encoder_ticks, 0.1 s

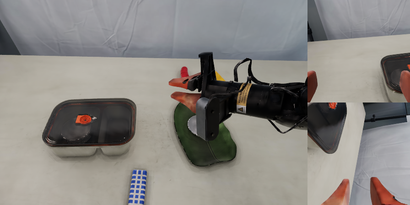R joints 15 94 -37 -61 -49 -45, 336 -60 187, 52 80 -30, 29 16 94, 25. L joints 1 2 -1 4 16 2, 182 310 194, 98 7 -18, 5 -99 -11, 99. Camera -7 -6 485, 71 -1 -70, 1 -100 2
2213,3119,1622,1355,1486,1539,25,2063,2068,2039,2090,2229,2071,99

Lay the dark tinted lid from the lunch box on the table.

2233,3297,1537,1250,1364,1393,24,2063,2068,2039,2090,2229,2071,99
